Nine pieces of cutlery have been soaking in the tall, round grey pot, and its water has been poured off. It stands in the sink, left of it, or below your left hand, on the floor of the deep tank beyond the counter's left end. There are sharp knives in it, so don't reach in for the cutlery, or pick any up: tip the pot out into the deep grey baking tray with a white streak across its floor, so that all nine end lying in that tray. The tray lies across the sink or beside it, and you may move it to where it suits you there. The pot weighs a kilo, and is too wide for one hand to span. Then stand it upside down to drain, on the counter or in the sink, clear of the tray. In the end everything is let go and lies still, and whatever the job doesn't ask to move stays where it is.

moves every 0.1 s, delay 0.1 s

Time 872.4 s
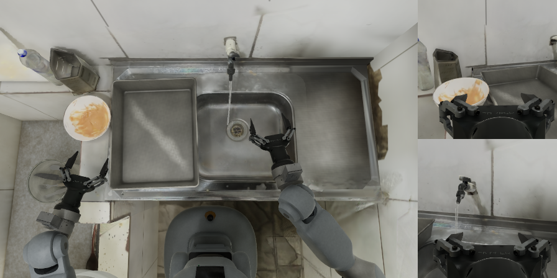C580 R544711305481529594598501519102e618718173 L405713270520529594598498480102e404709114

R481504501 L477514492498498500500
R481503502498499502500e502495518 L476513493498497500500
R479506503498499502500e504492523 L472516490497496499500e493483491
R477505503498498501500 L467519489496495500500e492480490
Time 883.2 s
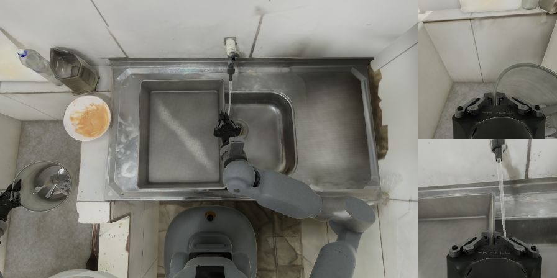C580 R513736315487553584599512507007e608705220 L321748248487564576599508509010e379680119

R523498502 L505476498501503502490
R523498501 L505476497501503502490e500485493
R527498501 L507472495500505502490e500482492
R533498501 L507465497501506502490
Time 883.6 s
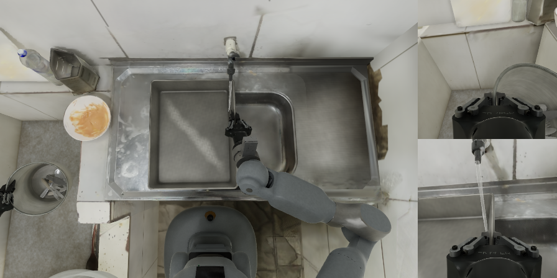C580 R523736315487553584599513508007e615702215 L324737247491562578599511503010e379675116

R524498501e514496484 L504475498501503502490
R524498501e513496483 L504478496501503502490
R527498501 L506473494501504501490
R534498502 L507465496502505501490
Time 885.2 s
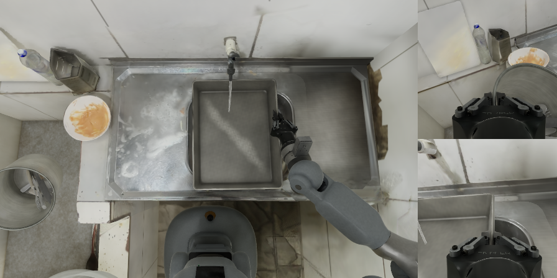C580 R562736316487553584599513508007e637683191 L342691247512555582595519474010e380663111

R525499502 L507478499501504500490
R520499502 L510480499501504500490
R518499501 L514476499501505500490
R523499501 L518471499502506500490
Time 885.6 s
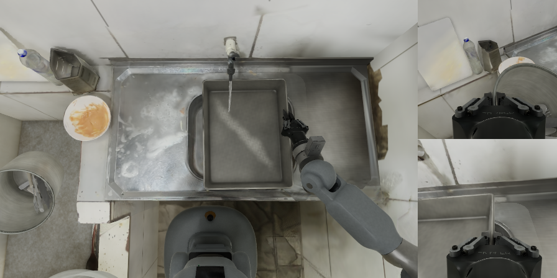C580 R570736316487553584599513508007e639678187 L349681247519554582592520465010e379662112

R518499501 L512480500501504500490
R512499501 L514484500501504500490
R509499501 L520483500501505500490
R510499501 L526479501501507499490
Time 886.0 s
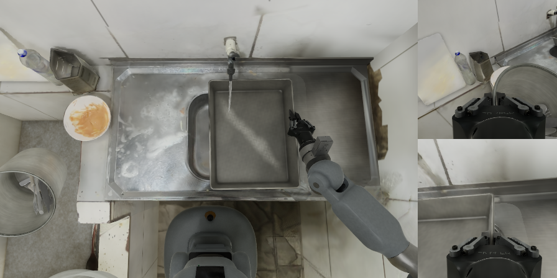C580 R574736316487553584599513507007e640676185 L358673247526552581588522457010e378660113

R508499501 L518485501500505499490
R506499502501500500540 L518490502500504500490
R504499502501500500539 L524491502500506500490
R503499501500501499532e499505498 L532489503500508499490
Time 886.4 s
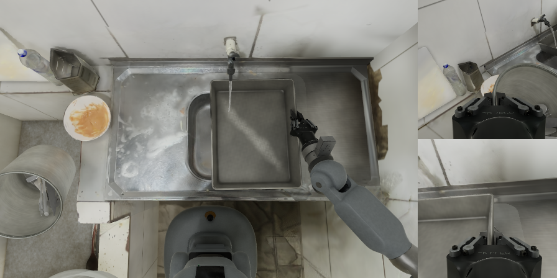C580 R576736316487552584599513507032e640675184 L369667249535552578583522448010e377660115

R501499501500501499513e499505499 L521492503500505499490
L519496503500504499490
L525496504500506499490
L533494506500508499490
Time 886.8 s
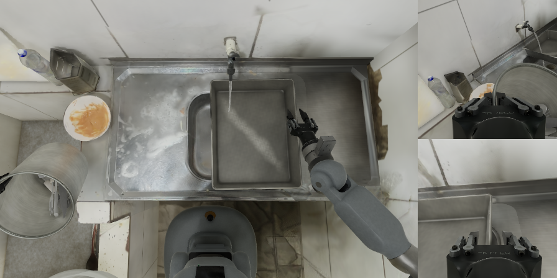C580 R576736317488553584599512507044e640676184 L378665250542552575578522441010e375660118

L521495504500505499490
R500494496 L520498505500505499490
R500488493 L525499507500507499490
R501484492500499500500 L533499508500509499490
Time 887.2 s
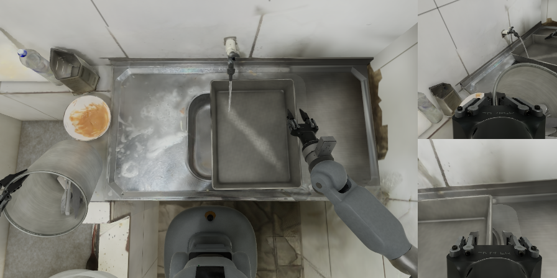C580 R576734315488553584599512507044e641675183 L392664253552551568569522431010e372659122

R501488495 L521500505500505499490
R498482492501497500500 L520502507500505499490
R494475487501494500500 L525503510500507499490
R494469487501494500500 L532503511499509499490
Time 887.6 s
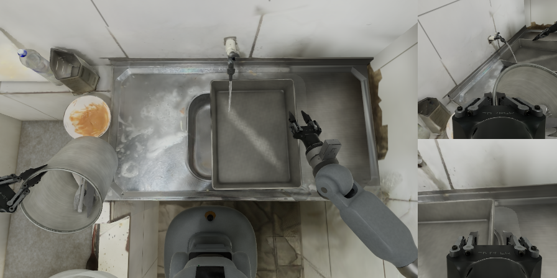C580 R576728312485552584599512510044e642670180 L402664255558551563562522425010e369659127

R496478491501496500500 L520502507499505499490
R491485494502494500500 L518504509499505499490
R487490494502490500500 L523506513498506500490
R486490495502489500500 L529508515497508500490
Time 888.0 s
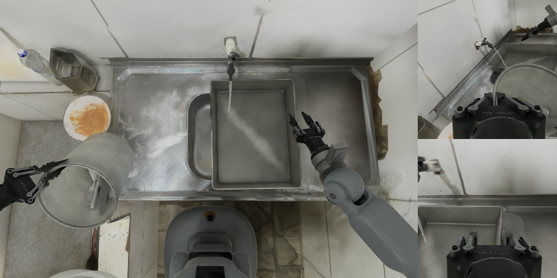C580 R571720308474550583597512523044e643664175 L416665260566552554551522417010e365658137

R493493498501493500500 L517506510498505499490
R493494498501493500500 L515506513497504500490
R488494498501491500500 L519507518495504501490e492501537
R487494498502490500500 L526508519495506501490
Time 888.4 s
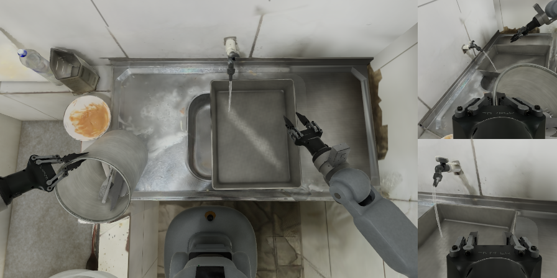C580 R567718306465549580593512534044e644662174 L425668264570554546543519412010e362657147

R491495500502493500500 L515505514497504500490
R491496500501493500516 L512507516496503501490
R486495499501490500516 L516511521494504502490
R485495499502490500511 L523511522493505502490
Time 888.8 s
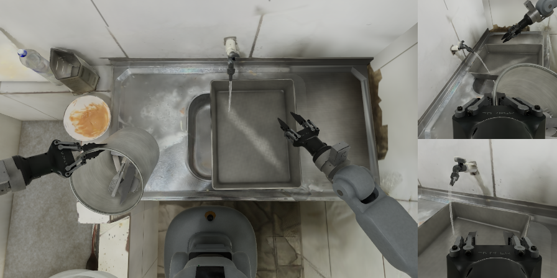C580 R561716305454547575588511546053e643663174 L435671270573558536533516407010e359657163

R491497500502494500500 L513508517494502502490
R489497500501493500515 L510509519495502502490
R484497499502490500515 L514512523494503503490
R483496500502489500511 L519514527493504503490
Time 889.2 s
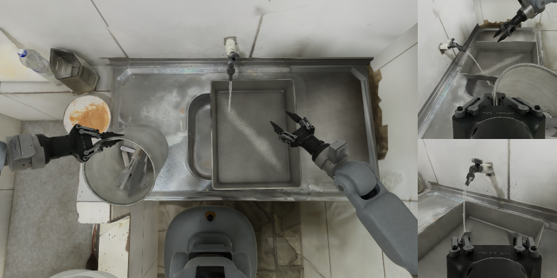C580 R554715303444546569580510559071e643665176 L445675278573564524524510403010e360655181

R490497501501493501500 L510509518494501501490e507489527
R487496501502491501515 L503511522495499501490e507486522
R478496499503486500514 L503514528495501502490
R484497501502491500510 L503513523496500502490
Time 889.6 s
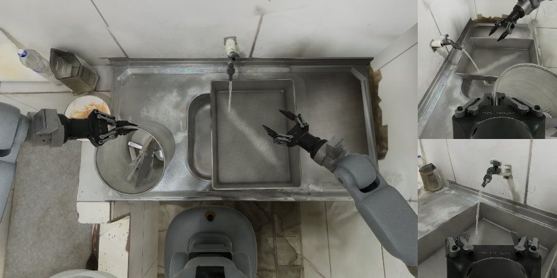C580 R548714302434544561571509570082e642668180 L450679285572567517519504402010e363652194

R484497501502490500517 L494512520497498501490
R476497498502484500515 L490515524497497500490
R472497500502483501511 L490519528497497500490e507491515
R473497501503484501500 L489518527497497500490e508489514
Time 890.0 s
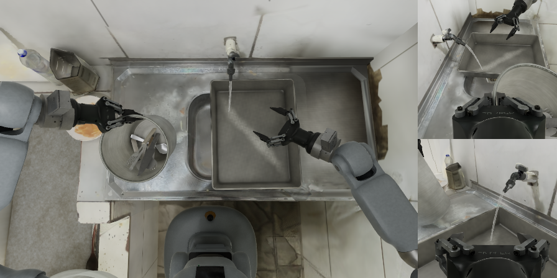C580 R539712301423542548555506583100e640674187 L451684293572568514517502401010e367651203

R471497500503483501500 L487520527498497501491
R470497500502483501500e483521534 L487521526498497501491
R471496501502485501500e483518532 L489519519498497501491
R475495502502489501500 L490515513498498501492
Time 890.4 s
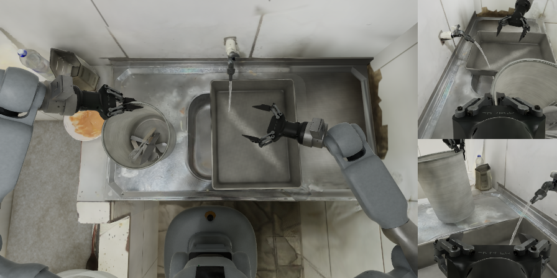C580 R525712299412540526529503596102e634682201 L449689304572568514518501402009e370647209

R480496502502491500500 L491513509498498501492e503493505
R484499500501493500500 L492512507498498501492e503492503
R487499501501495500500 L492510504498498502492
R489500500501496500500 L492508502498498502492
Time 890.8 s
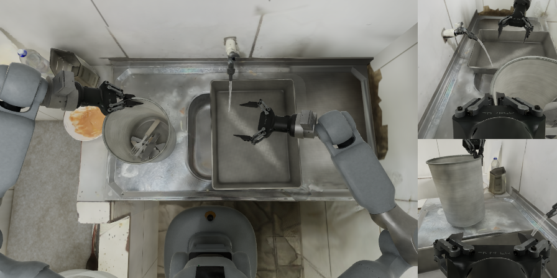C580 R519711299410539518520501598102e630684208 L449690306572568513517501402008e371646211

R490499500501497500500 L492507501498498501492
R492499500500497500500 L492507501498497501492
R493499500 L493507501498497501492
R493500501500498500500 L493507501
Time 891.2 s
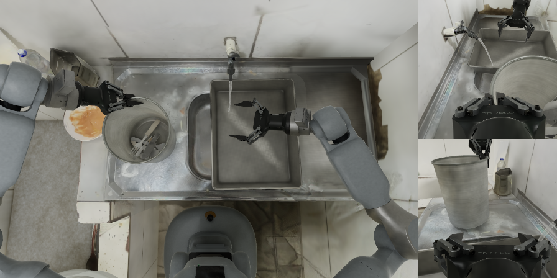C580 R514710298409539513515500599102e627685212 L448691306571569514519501402008e371645211

R493500500500497500500 L495506500e500493499
R495500500 L496504500e501491499
L498503500
hold
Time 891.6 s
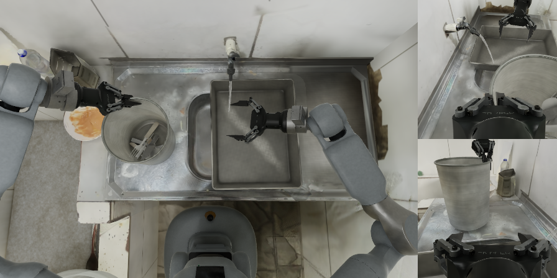C580 R513710298409539511512500599102e626686214 L447692306571569514520500402008e371644211

hold
hold
hold
hold
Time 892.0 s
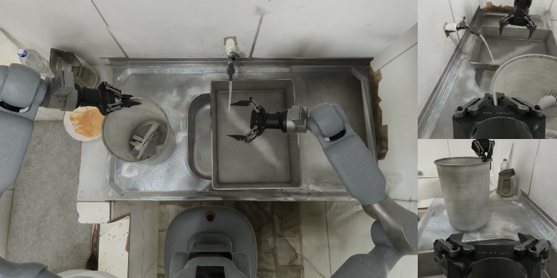C580 R513710298409539511512500599102e626686214 L447692306571569514520499402008e371644211

hold
hold
hold
hold
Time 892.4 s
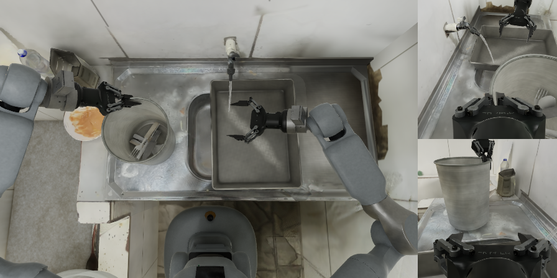C580 R513710298409539511512500599102e626686214 L447692306571569514520499402008e371644211

L500500500500501500538
L500500500500500500538
L499500501500500500530
L498500501500500500511
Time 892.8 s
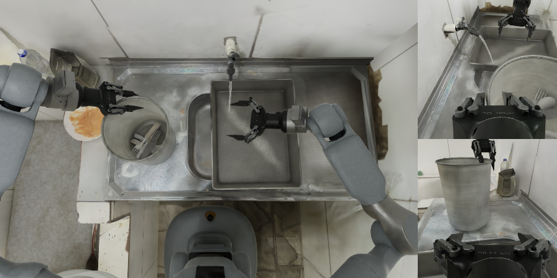C580 R513710298409539511512500599102e626686214 L447692306571569514519500402038e371644211

hold
hold
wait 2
R497500500 L493494499
R494501499500499500500 L487488498
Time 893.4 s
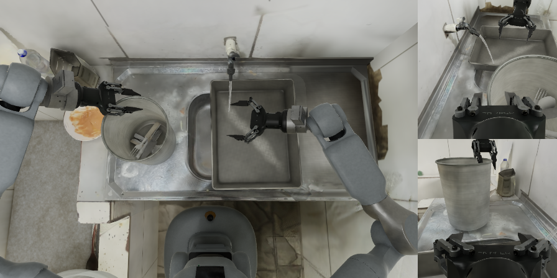C580 R512710298409539511512500599102e626686214 L447692306571569513519499402044e371643211

R490502498500498500500 L480478497502498499500
R487503498500498500500 L476474495503496499500
R486502498500498500500 L476472494503496499500
R484503498500497500500 L482472490506494498500e486498469
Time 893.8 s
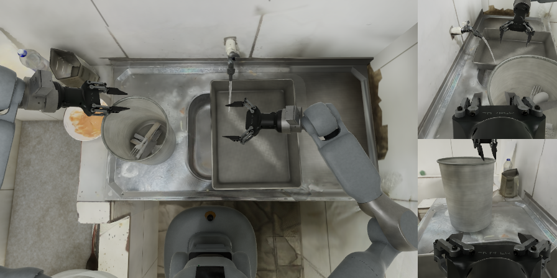C580 R508711297408539509509500600102e624687216 L438684304571568517522501403044e368643205

R482503498500496500500 L483471487510490496500e481505455
R488502498 L491483488507494497500
R490501499500497500500 L498490485507495497500
R488502499500496500500 L498488483510491496500
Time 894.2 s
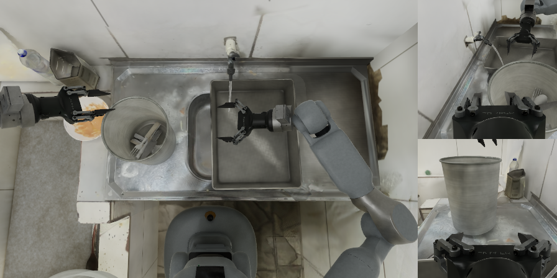C580 R502713297408539504504500600102e620688221 L432674300571562534535512407044e362647188

R483503498500495500500 L490487475510491495506
R482504497500495500500 L490490468508495495506
R485502498500496500500 L489493473507496495500
R485502498500496500500 L487499475505498495526
